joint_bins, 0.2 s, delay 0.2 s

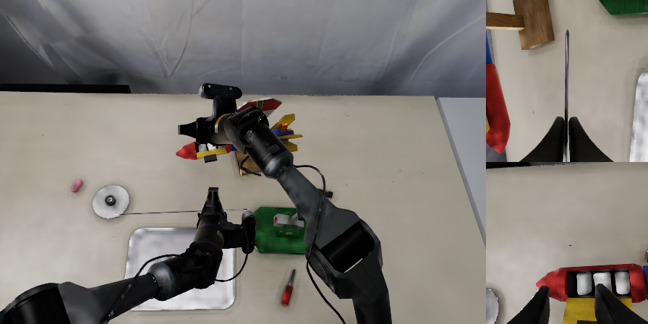R joints 34 125 -118 4 52 28, 464 38 216, 48 36 -80, 19 -93 -30, 32. L joints -60 101 -57 62 38 -15, 305 15 126, 70 -9 -71, -71 3 -71, 2. Camera -4 -3 926, 48 -5 -88, -2 -100 4

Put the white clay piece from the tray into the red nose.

128 128 128 128 128 128 86 123 136 122 134 133 128 0
